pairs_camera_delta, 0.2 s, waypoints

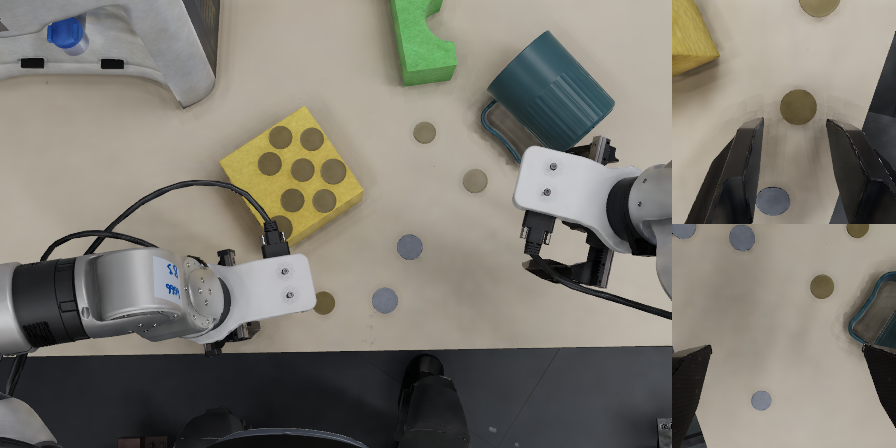R 181 -5 760, -41 4 91, 26 -95 16, 84. L -80 78 828, 24 11 96, 19 97 -16, 35. Camera 852, 0 -16 -99

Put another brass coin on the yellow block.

R: position x=+0 y=+0 z=+0 rotation rx=+0.1 ry=-0.1 rz=+0.0 grip=+1 | L: position x=+1 y=+3 z=+7 rotation rx=-0.3 ry=+0.0 rz=-0.6 grip=+1
